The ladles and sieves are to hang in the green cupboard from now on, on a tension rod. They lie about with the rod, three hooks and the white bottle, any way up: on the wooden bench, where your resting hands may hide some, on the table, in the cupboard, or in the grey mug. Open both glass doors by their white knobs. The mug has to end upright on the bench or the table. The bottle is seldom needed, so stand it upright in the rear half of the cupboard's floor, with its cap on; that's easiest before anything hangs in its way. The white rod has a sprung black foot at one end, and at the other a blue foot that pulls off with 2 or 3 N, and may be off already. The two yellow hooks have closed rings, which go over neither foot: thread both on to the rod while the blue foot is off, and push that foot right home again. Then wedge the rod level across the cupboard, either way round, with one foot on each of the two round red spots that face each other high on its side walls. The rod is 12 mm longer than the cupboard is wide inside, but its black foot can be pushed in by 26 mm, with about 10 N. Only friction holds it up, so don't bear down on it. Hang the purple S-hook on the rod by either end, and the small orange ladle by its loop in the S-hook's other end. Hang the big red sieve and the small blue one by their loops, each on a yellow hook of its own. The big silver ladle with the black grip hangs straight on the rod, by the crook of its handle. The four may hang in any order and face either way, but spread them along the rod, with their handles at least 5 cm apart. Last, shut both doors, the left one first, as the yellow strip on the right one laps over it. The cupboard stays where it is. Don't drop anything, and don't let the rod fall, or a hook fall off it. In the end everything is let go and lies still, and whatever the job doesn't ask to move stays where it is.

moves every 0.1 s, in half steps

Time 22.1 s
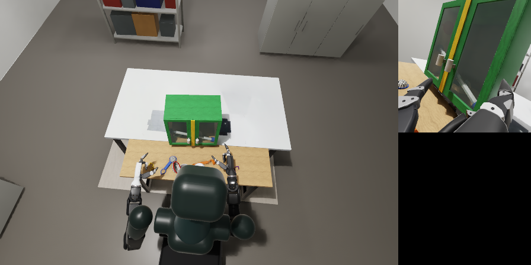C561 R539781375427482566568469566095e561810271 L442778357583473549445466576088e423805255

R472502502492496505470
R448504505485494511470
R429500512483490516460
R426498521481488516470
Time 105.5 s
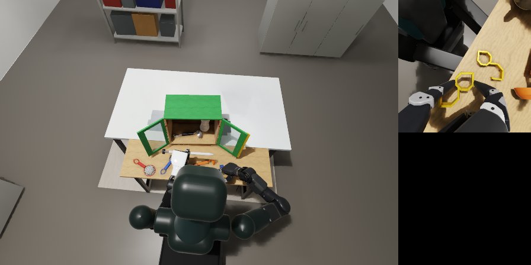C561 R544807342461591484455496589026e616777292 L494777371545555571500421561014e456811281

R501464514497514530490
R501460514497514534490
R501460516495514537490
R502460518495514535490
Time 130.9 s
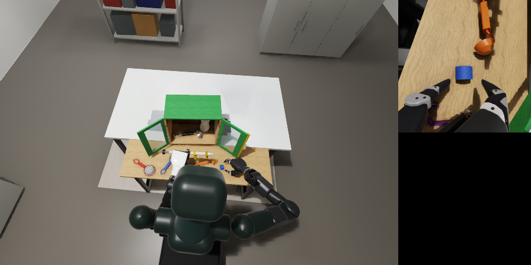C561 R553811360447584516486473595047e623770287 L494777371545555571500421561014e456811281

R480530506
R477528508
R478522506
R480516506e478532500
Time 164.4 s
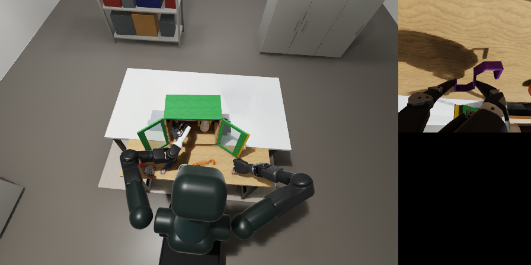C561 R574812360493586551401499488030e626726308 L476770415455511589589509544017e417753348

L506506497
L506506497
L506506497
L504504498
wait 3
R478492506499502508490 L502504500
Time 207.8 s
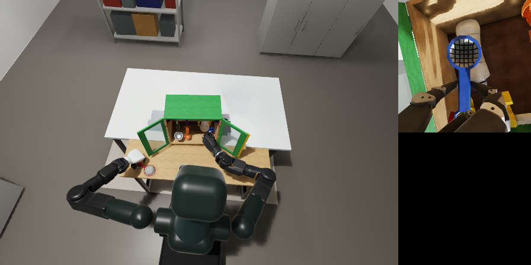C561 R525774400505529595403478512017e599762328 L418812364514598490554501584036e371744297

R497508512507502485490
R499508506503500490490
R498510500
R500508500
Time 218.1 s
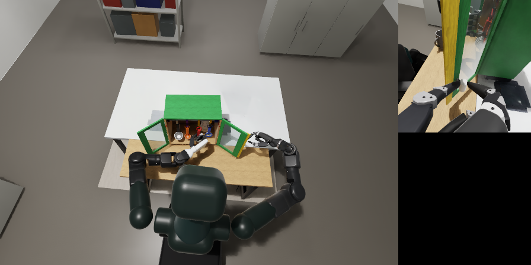C561 R582763384412547500493487599009e624749306 L511776401500522598600502499016e426761348

R479504514491496511500
R481500512493496511500
R481502512493498509500
R481502510493498509500 Le500490504
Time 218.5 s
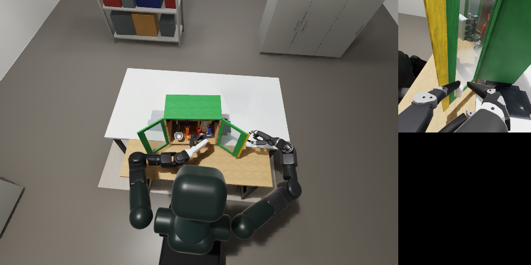C561 R579763387409541498493490599009e621750310 L511776401500522598600502500016e426761348

R483502510493496509500 Le500490504
R487504507495496507500
R488500505
R492498499
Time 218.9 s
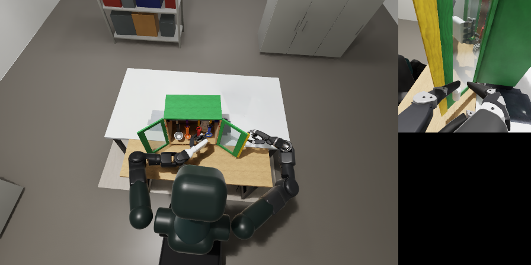C561 R578764388408538496492491599009e619751312 L511776401500522598600502499016e426760348

R494498499
R494498499
R496498498
hold
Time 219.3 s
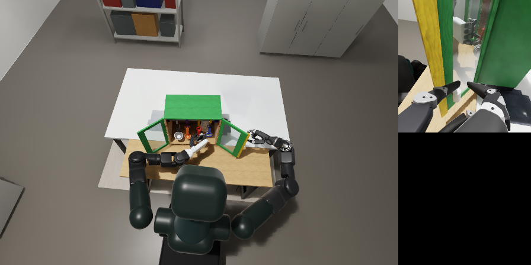C561 R578763388408538495491492599009e619751312 L511775401500522598600502499016e426760348

hold
hold
hold
L496498504502502504490
L495496507505502508490
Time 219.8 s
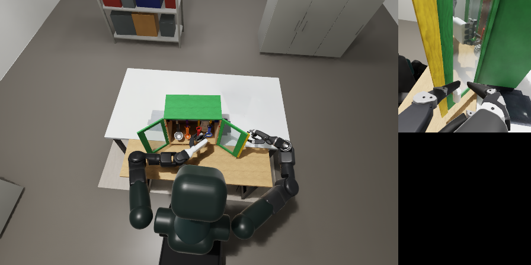C561 R578763388408538495491492599009e619751312 L510775402500521598600503500016e426759349

L495496510505502508490
L497498512503502506490
L499498510
L500500504
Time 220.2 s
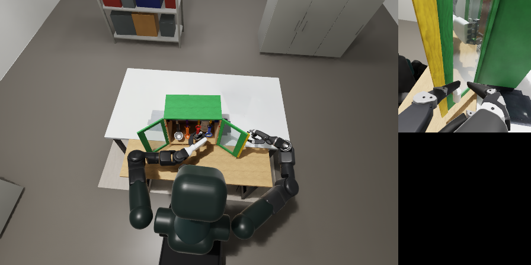C561 R578763388408538495491492599009e619751313 L509775404499520598600505500016e425757349

hold
hold
hold
hold
hold
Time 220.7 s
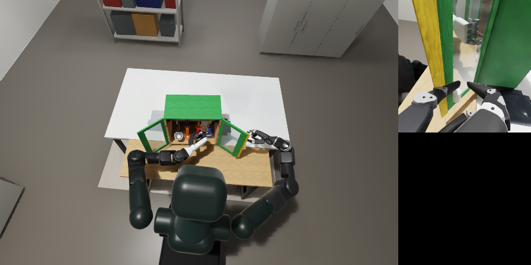C561 R578763388408538495491492599009e619751313 L510775404500520598600506499016e425757349

hold
hold
L501502506502496500490
L503502510504492500490
L501504514502494500490
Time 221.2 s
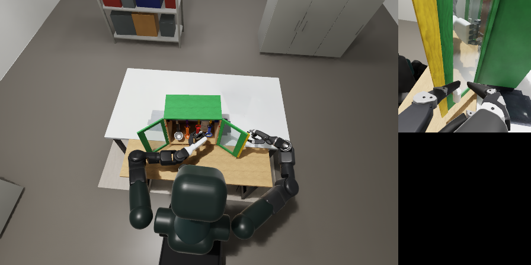C561 R578763388408538495491492599009e619751313 L509775406497518598600506502016e426758349

L505508512
L501510514
L501510514
L503506508
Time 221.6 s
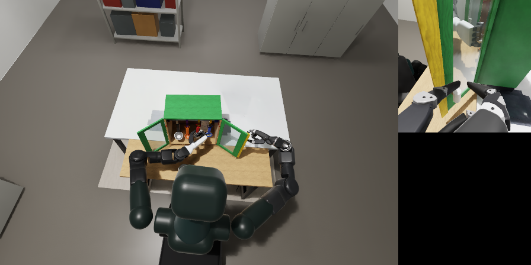C561 R578763388408538495491492599009e619751313 L509777409496518598600507503016e427758349

L502508504
L504510504
L502514504
L502516502
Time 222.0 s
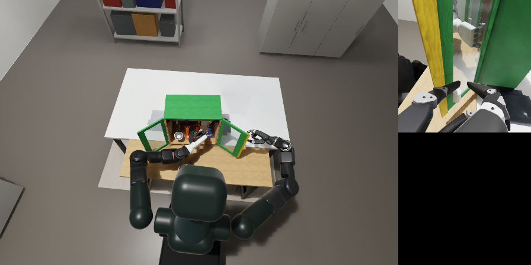C561 R577763388408538495491492599009e619751313 L509778410496518598600507503016e428759349

L504512500
L504506498
L504502498
L504502498
L504502496
L504502496
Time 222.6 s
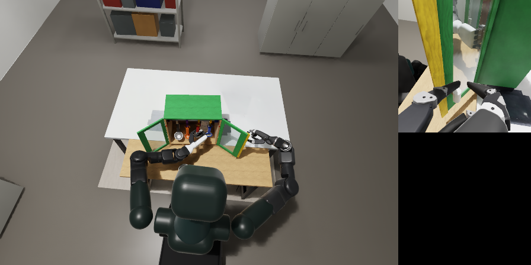C561 R577763388408538495491492599009e619751313 L509779410496518598600507503016e428760349

hold
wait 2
L502500504506500497490
L505500508511500493490
L505506508509500493490
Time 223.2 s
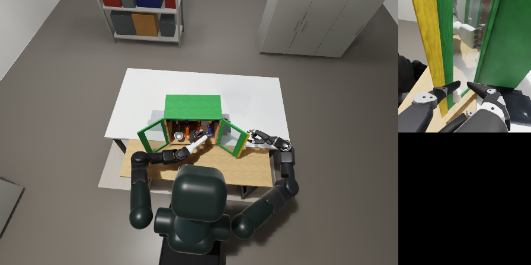C561 R577763388408538495491492599009e619751313 L510778411497512599600503503016e429761349

L505508506509500493490
L502506504506500495532
L500508502500500500532
L500504500500500500518
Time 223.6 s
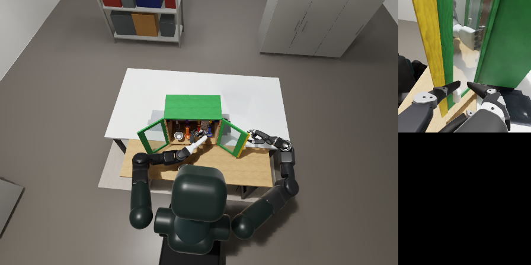C561 R577763388408538495491492599009e619751313 L510779412497509600600500503036e430764348

L500502500500500500505
hold
hold
hold
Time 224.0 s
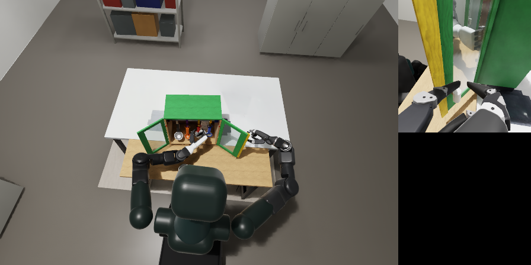C561 R577763388408538495491492599009e619751313 L510779411497509600600500503038e430764348

L501500488
L500498474
L500496450498500500494
L498496434496498500494
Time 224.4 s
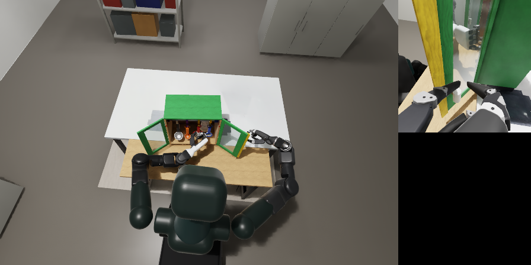C561 R577763388408538495491492599009e619751313 L511778405497510599600500503038e429764347

L497496448485496491500
L499498468473492484500
L494494478468490483500
L494488476470492481500e497512492
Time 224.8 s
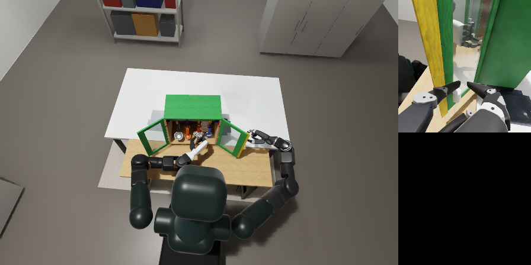C561 R577763388408538495491492599009e619751313 L511778398494529596599492508037e428766346

L492486475470492481500e495514492
L488490475468492481500
L488486473470492479495
L484484473470492479495
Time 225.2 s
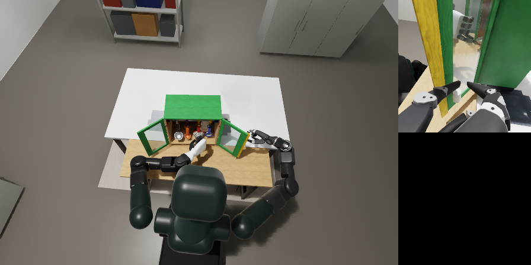C561 R577763388408538495491492599008e619751313 L509777392496551586597481516034e427767345

L478484474470492479500
L472480476472492476500
L466480477472492476500
L460482475472492478500
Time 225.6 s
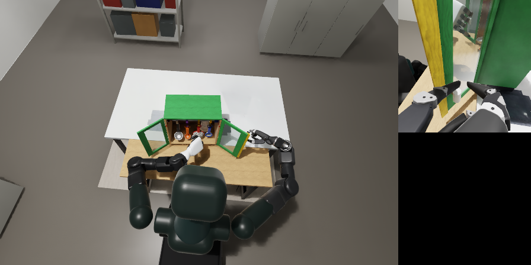C561 R577763388408538495491492599008e619751313 L505775387501567574593472524033e424768344

L452482476472490476496
L448482477472490476500
L440486477474490476500
L436486476474488478500
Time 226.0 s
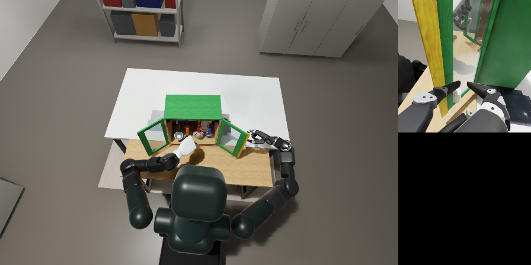C561 R577763388408538495491492599008e619751313 L495772381512582556585462537029e414767340

L427490474474488478500
L423492475474488476500
L447496487485490487500e460516461
L446498485487490489494e466522459
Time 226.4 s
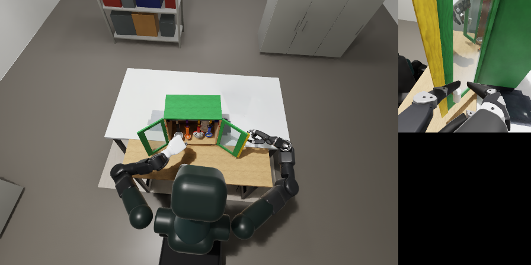C561 R577763388408538495491492599008e619751313 L484770377520587544576458549027e404767332

L443500471478492482494
L446500479485492485500
L438498481487490487500
L433500472480490484500e452512438
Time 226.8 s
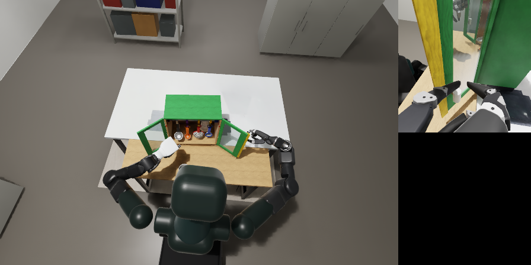C561 R577763388408538495491492599008e619751313 L474770371529590533569456558022e395769324

L436500478485488487500e463518441
L437502473483488487495
L433502466478490484495
L436496476485488485500
